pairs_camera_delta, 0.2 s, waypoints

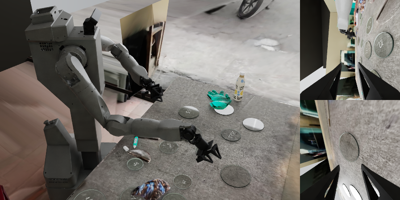R 350 315 1693, 69 71 15, -63 48 61, 54. L 73 -15 2070, 46 50 -73, 0 83 57, 44. Base. Camera 1304, 0 -83 -56

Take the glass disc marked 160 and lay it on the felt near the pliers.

R: position x=-21 y=-29 z=-9 rotation rx=-0.1 ry=+0.1 rz=+0.0 grip=+1 | L: position x=+0 y=+0 z=+0 grip=+1 | base forward=+0 left=+0 turn_left=+0.0
